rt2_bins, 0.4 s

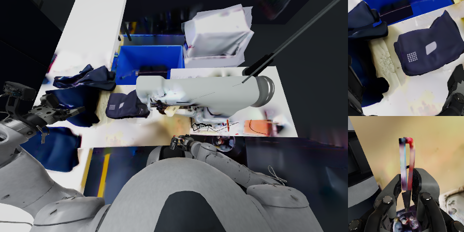R 193 -50 47, 33 40 -86, 93 -27 23, 15. L 360 457 326, 78 -29 -56, -35 -94 1, 121. Camera 190 22 746, 23 -4 -97, -3 -100 3

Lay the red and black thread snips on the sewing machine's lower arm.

0 128 128 129 128 128 128 255 128 128 128 128 128 128 0
